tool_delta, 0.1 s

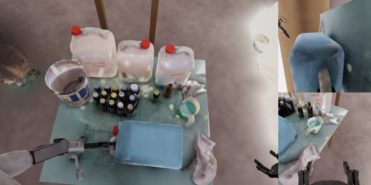R 509 817 75, -34 58 74, 90 -2 43, 70. L -139 1015 159, 97 21 10, -21 98 2, 24. Camera 1109, 0 91 41, 100 0 0

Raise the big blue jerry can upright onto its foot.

L491491484503499501476
